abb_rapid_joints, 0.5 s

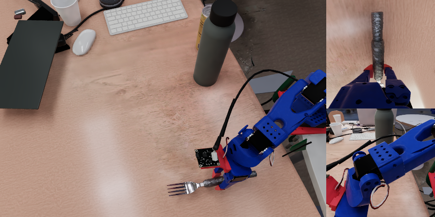R joints -42 41 -23 52 64, 229 214 49, 27 26 -93, -26 95 19, 18. Camera 350 320 605, 3 -45 -89, -100 -7 0
MoveAbsJ [-42.0,41.4,-23.2,51.9,64.5], vmax, fine, tool0;
g_MoveTo 18.4;

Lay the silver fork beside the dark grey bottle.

MoveAbsJ [-35.9,27.8,-6.4,49.9,67.5], vmax, fine, tool0;
g_MoveTo 0.0;
